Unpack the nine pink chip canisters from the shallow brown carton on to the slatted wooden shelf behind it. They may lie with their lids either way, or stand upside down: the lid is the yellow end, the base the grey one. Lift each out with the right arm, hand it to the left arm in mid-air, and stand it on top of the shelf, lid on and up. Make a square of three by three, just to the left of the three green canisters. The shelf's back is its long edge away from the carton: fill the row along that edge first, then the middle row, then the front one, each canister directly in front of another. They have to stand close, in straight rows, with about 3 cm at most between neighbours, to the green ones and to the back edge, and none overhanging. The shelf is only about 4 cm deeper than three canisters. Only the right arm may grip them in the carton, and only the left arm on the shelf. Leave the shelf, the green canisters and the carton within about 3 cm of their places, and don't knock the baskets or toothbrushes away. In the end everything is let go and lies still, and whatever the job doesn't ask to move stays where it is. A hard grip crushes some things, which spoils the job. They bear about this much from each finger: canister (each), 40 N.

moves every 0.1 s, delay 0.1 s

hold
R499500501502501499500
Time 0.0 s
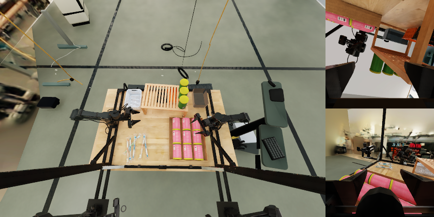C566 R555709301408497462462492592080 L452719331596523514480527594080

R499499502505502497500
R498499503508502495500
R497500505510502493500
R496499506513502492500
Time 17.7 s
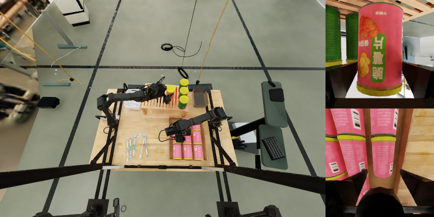C566 R529731296501600499400501502079 L516685376581535547450500587069

L497501536
L499500514
hold
hold
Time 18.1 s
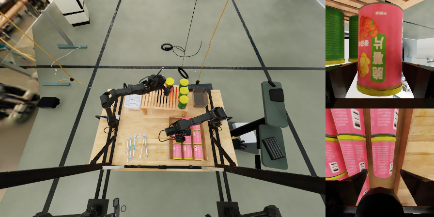C566 R529731296501600499400501502079 L515685390580536547449501586069

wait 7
R500502500 L502501501
R500503500 L503502503
R500508500 L506503504
R500512500 L509503505
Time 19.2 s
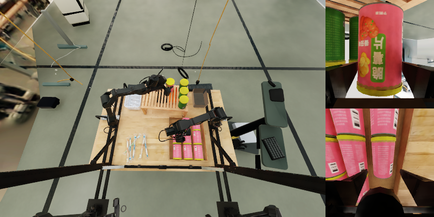C566 R529733296501600499400501502079 L517686390580536547449501586069

R500515500 L511503507
R500515500 L512504507
R501515500 L512504506
R501515500 L511506507
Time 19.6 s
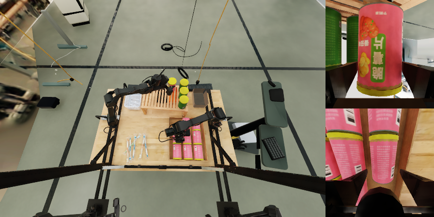C566 R529738296501600499400501502079 L521687393580536547449501586069

R500515500 L509505505
R500514499 L507508504
R501513500 L505508503
R500510500 L502506502
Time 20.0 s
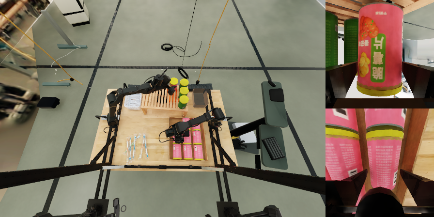C566 R529744296501600499400501501079 L524691395580536547449501586069

R500506500500500500492 L501503500500500500514
R501503500500499500492 L500502500500500500512
R501502501500500500484 L500500500500500500509
R501501501500500500484 L500501499
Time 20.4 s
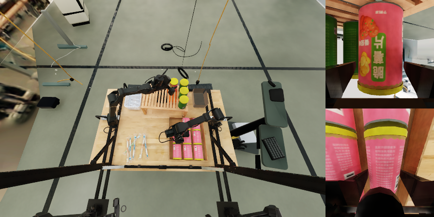C566 R529746296501600499400501501070 L524691395580536547449501586078

R500498500500500500484 L496499497
R500496500500500500492 L493498496
R501492500500500500492 L491496495
R501489500500500500492 L490496494
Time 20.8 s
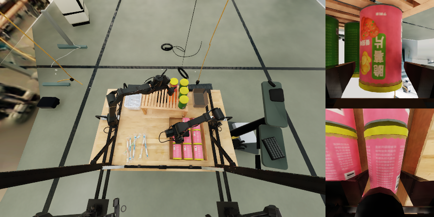C566 R529745296501600499400501501068 L522691394580536547449501586079

R500486500 L489496492
R500485500 L488496493
R500485500 L489495492
R501485500 L489495492
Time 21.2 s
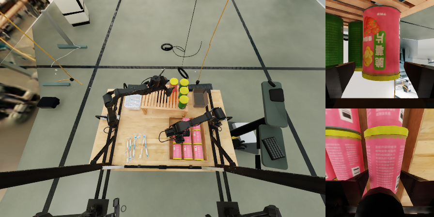C566 R529739296501600499400501501068 L518689391581536547450501586079

R501485500 L491493491
R500485500 L492493491
R500486500 L492493491
R500486501 L492493491
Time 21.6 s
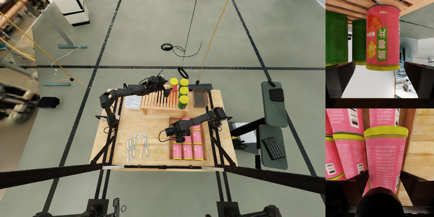C566 R529733296501600499400501501068 L514686388581536547450501586079

R501486501 L493492490
R501485500 L493493490
R501486499499502502490 L493493491501501500500
R501487497498505503490 L494494491503503500500
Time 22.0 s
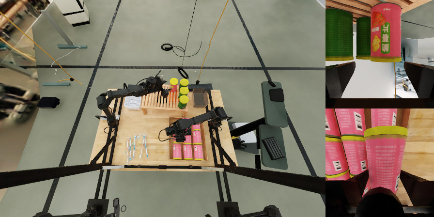C566 R529728296500600499400500501068 L512683384581536547450501586079

R502490496495510506490 L494494492507506499500
R502491494493514508490 L495494493509508498500
R502492493492516510490 L496494493510509498500
R502493493492517510490 L495494493510509498500
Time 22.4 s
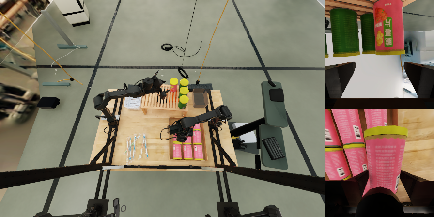C566 R529724294490599493402492517068 L510680381585530543457494590079

R502493493492517510490 L495495493510510498500
R502493493493516509490 L496495492510510498500
R502492493493516510490 L496494492510509497500
R503493494492516510490 L495494492509509497500
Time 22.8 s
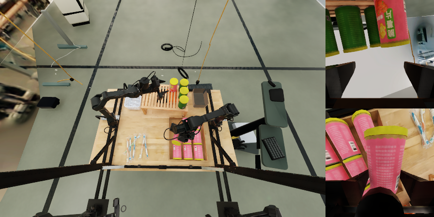C566 R530721291474596487410481540068 L508678378592522534469483594079

R502492493492517510490 L496494492509510498500
R502492494492517510490 L495495493510510498500
R502492493492516510490 L495495492511509498500
R502492494492516510490 L495495492510509498500
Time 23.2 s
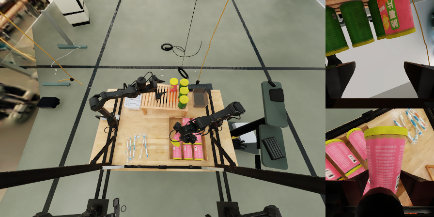C566 R531718288458589486425475562068 L506675375596515523482472594079

R502492494492516509490 L496493492509509498500
R502493495493516509490 L496495493509509498500
R501495496495511506490 L497497495507507498500
R501497498497507504490 L498497496505504499500
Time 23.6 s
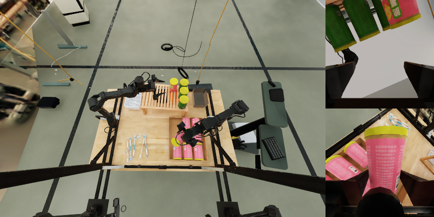C566 R531714286443581489446473580068 L505673372599509511493459591079

R501498499498503502490 L499499498
hold
hold
hold
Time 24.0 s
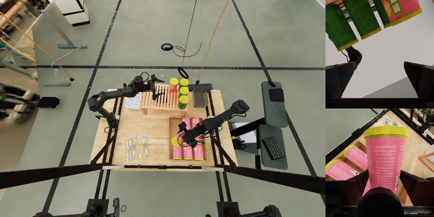C566 R531714286441580489448473581068 L504672372599508510494458590079

hold
L504503495501502500500
L514510479504505500500
L526520457509509499500
L534529434513512499500
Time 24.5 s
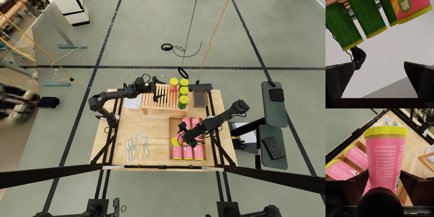C566 R531714286441580489448473581068 L508675366600507505499455589079

L534536416515515498500
L529539401516517497500
L519542393517517496500
L506540392517517495500
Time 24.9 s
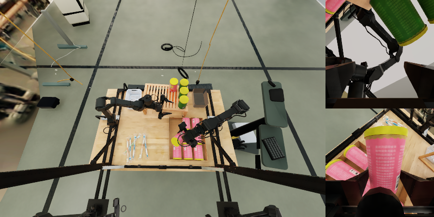C566 R531714286441580489448473581068 L520689329599505484516436576079

L495538400515515494500
L488531414512513494500
L486523435509510495500
L490514462506506497500
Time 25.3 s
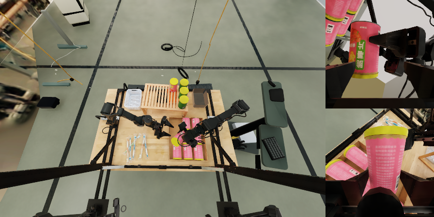C566 R531714286441580489448473581068 L517703291593502464524421557079

L496506486503502499500
L499501498
hold
hold
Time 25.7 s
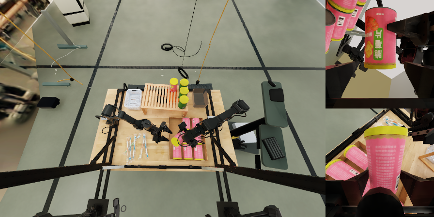C566 R531714286441580489448473581068 L515705284592502461525419553079

hold
L502499499
L503501498
L508500496
L511500495
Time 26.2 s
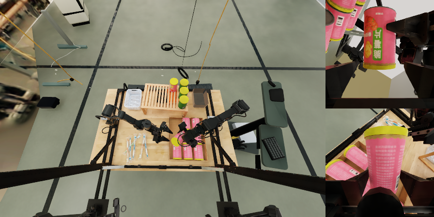C566 R531714286441580489448473581068 L516705284592502461525419553079

L513500495
L513500495
L512500495
L511499495
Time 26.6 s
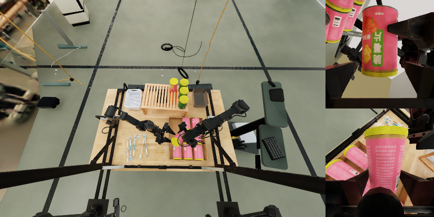C566 R531714286441580489448473581068 L520705282592502461525419553079

L511499495
L511501495
L510500495
L510500495
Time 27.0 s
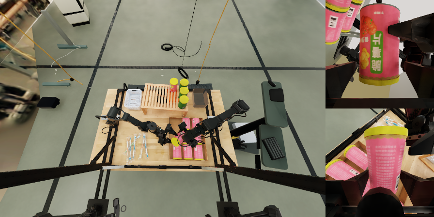C566 R531714286441580489448473581068 L525705280592503461525419552079

L509500496
L508501497
L504500498499500500492
L502501499499500500492
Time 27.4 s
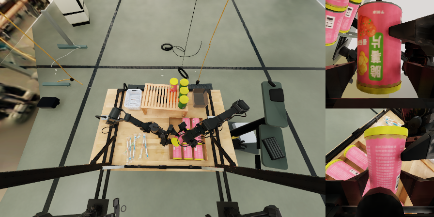C566 R531714286441580489448473581068 L528705279592503461525419553078

L500500500500500500484
L500500500500500500484
R500500501500500500514 L500500500500500500484
R500500500500500500512 L500500500500500500492
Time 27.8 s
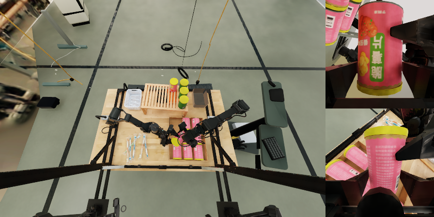C566 R531714286441580489448473581068 L528706278592502461525419553069

R501499501500500500510 L499499498500500500492
R502498501 L498498497500500500492
R504496501 L495495496499499500490
R504496501 L493493496498498501490
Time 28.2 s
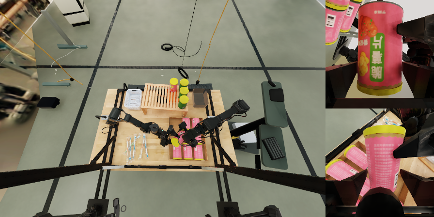C566 R532713286441580489448473581079 L528705278592503461525419553069

R504495501 L493491499494495502490
R504495501 L493490504490491502490
R504495501 L494490507487488503490
R504495501 L494490509486487504490
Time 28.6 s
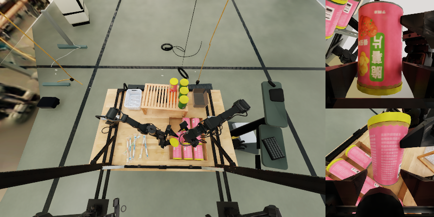C566 R533711287441580489449473581079 L525702278595502469522425562069

R504496501 L494489510485486504490
R504495500 L494490511485485503490
R505495499 L495489512485485503490
R505495499 L495490512486487503490
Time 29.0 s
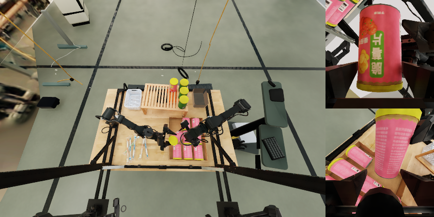C566 R535709287440580490449472582080 L522698281599504490510441580069

R504498499 L497492510491491502490
R503499499 L497492509492491501490
R503498499 L497492509491490502490
R504498499 L496490510490490502490
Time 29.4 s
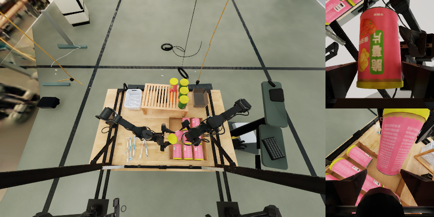C566 R536707288440579491450472582080 L521696283600507500504450587069

R504498499 L497491510491491501490
R503498498 L497493509492491501490
R503499498 L497491508493492501490
R502499499 L498492508494493501490
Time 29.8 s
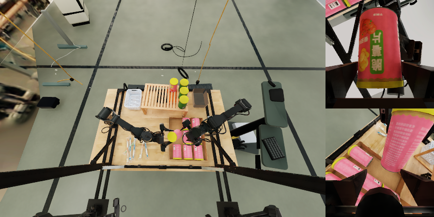C566 R537706288440580490449472582080 L520694286599510511493461592069

R501499499 L499494505496495500490
R501499499 L499495504496496500490
R501498500 L498494504495495501490
R501498500 L498494504494495501490
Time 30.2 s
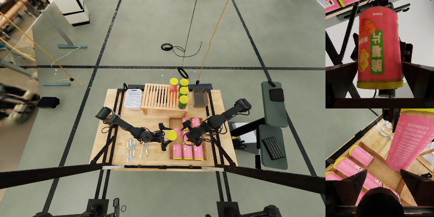C566 R538706287441580489449473581080 L519692289597513519486467593069

R502498501 L498495503494495501490
R502499500 L498496503495495501490
R502498500 L497496503495496501490
R501498500 L498496504495496501490
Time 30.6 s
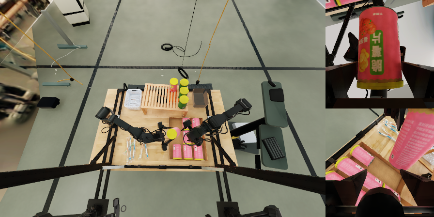C566 R538705287441580489448473581080 L518690290596515525480472594069

R501498500 L498496503495495501490
R501498501 L498496503495495501490
R502498501 L498496503495495501490
L498497503496497501490
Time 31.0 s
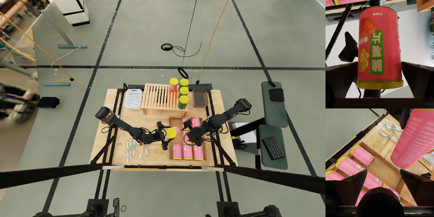C566 R539704287441580489448473581080 L517689291594519530474478594069

L499497501
hold
hold
hold
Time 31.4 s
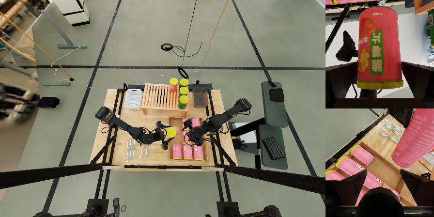C566 R539704287441580489448473581080 L517688292593520531472481594069

hold
L498500507500499500490
L496500516499498501490
L494500527497498502490
L493500533497498503490
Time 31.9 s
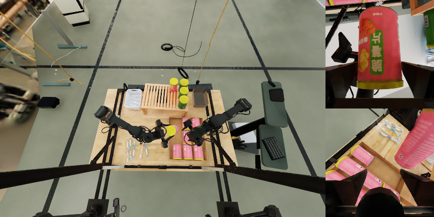C566 R539704287441580489448473581080 L516688296592521533471481594069

L493500536497497503490
L492499535496497502490
L492499536496497502490
L492499537496497503490
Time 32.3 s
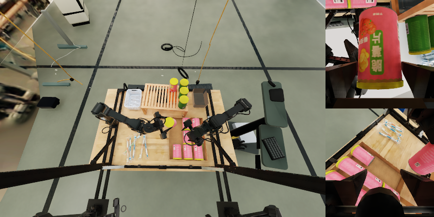C566 R539704287441580489448473581080 L513688310590526536468485593069

L495500525498499502490
L494500524498499502490
L493500530497498502490
L492500537497497503490
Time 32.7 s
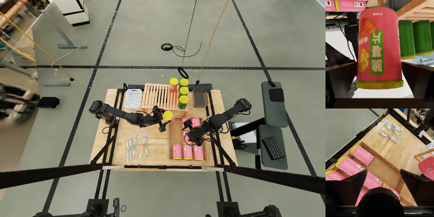C566 R539704287441580489448473581080 L510688324587532537465488593069

L494500524498498502490
L494499524498498502490
L493499530497497502490
L492498537496497503490
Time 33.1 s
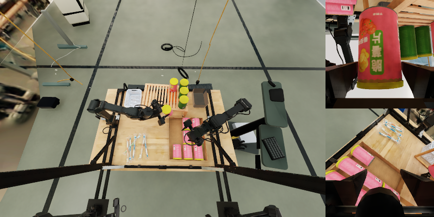C566 R539704287441580489448473581080 L508688334585535539462490592069

L495499525497498502490
L495498525498498502490
L494499530497498502490
L491499538497497503490
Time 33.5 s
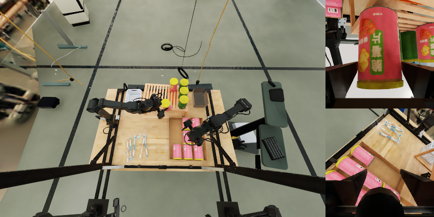C566 R539704287441580489448473581080 L506688346582540540459493591069

L494499524498498502490
L495498524498498501490
L494498530497498502490
L492498537496497503490
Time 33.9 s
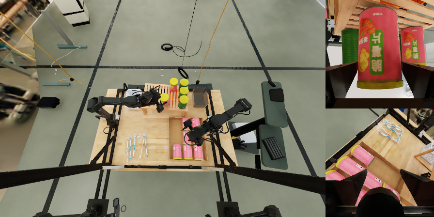C566 R539704287441580489448473581080 L503687358580544542456495590069

L494499524498498502490
L495500524498498502490
L494500530497498503490
L492498536496497503490
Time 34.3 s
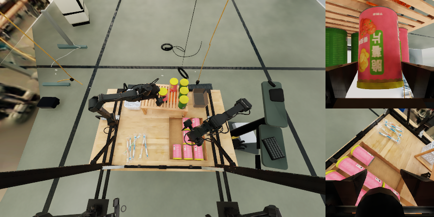C566 R539704287441580489448473581080 L501687370577548542453497588069

L495498524498498502490
L496499521499499501490
L496499520499499501490
L495499521
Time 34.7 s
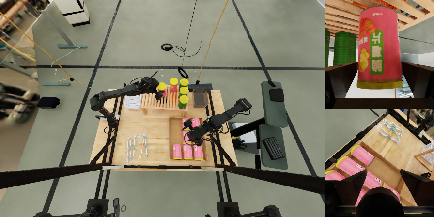C566 R539704287441580489448473581080 L498687381574552543451499587069

L496499516499499501490
L498500513
L498500511499500501490
L499501508
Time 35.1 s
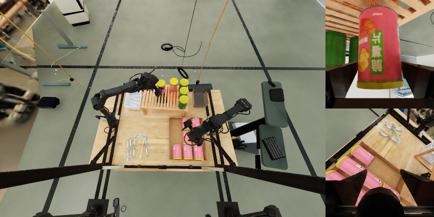C566 R539704287441580489448473581080 L497687388573554543449500586069

L499500506
L499499505
L499499505
L499500505
